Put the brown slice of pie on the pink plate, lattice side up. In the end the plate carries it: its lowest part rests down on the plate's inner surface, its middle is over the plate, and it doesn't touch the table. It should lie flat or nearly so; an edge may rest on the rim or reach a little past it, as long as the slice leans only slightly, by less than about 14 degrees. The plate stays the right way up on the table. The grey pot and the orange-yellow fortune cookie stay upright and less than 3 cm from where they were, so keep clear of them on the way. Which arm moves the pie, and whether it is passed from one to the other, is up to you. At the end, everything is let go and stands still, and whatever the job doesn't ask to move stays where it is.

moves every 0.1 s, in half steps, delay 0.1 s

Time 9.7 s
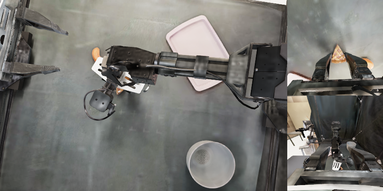C586 R460606276599501486486501401062 L480683270495599484410503544046

L501498497500500500460
L504474502
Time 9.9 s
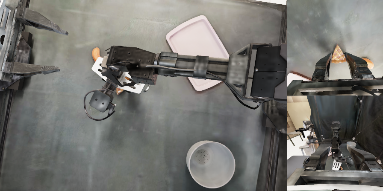C586 R460606276599501486486501401062 L480683270495599484410503544046

L507454503
L535432518
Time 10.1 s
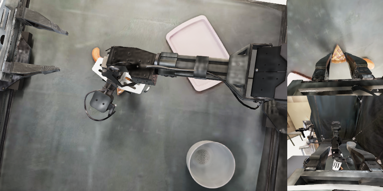C586 R460606276599501486486501401062 L481682269497599484410504543046

L561418537
L574432550
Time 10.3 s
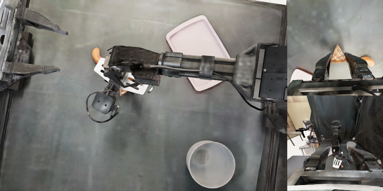C586 R460606276599501486486501401062 L485677269498599483410505542046

L575454559
L575470559
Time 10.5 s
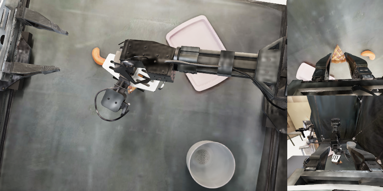C586 R460606276599501486486501401062 L491672271497599483409504542046

L574478555
L575482552
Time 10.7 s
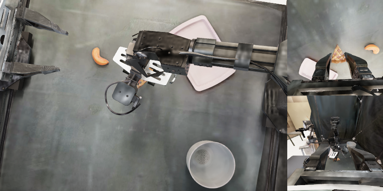C586 R460606276599501486486501401062 L498670275497599483410504542046

L574486550
L575490552
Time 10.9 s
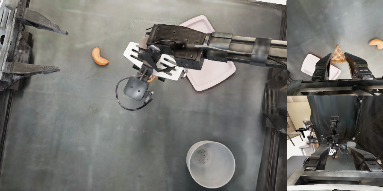C586 R460606276599501486486501401062 L505669278497599483410504542046

L577494551
L577498551
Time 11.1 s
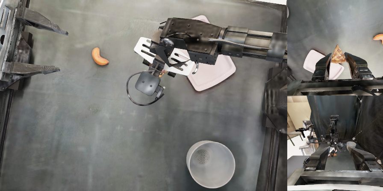C586 R460606276599501486486501401062 L511668281496599483409504542046

L577502551
L579508547
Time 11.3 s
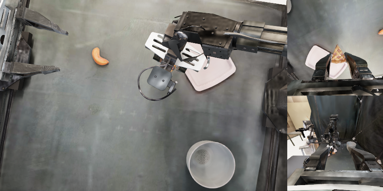C586 R460606276599501486486501401062 L518668284496599483409503542046

L580510549
L574516546
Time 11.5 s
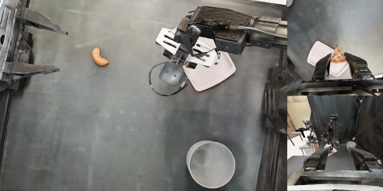C586 R460606276599501486486501401062 L525668287495598483409503542046

L566518541
L558520537
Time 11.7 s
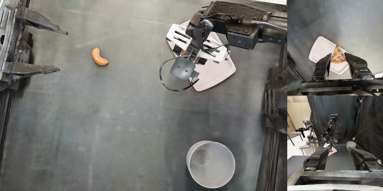C586 R460606276599501486486501401062 L531669290495598483410503542046

L548516531
L536516524
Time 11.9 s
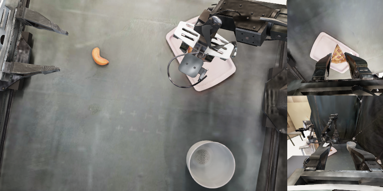C586 R460606276599501486486501401062 L535670292495598483410502543046

L528518522
L522520517
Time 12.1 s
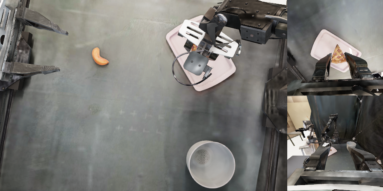C586 R460606276599501486486501401062 L538671293495598483410502543046

L520520516
L518518517
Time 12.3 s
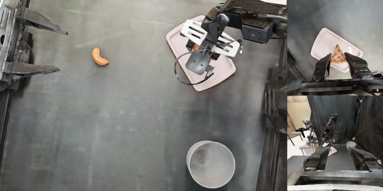C586 R460606276599501486486501401062 L539672293494598484410502543046

L518520517
L518520517
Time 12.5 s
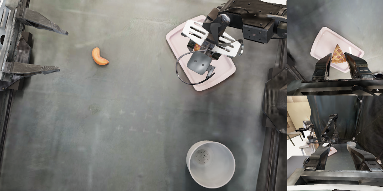C586 R460606276599501486486501401062 L540673294494598484410502543046

L518520517
L516516514
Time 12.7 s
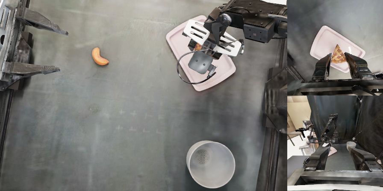C586 R460606276599501486486501401062 L540674294494598484410501543046

L512514511
L509512511
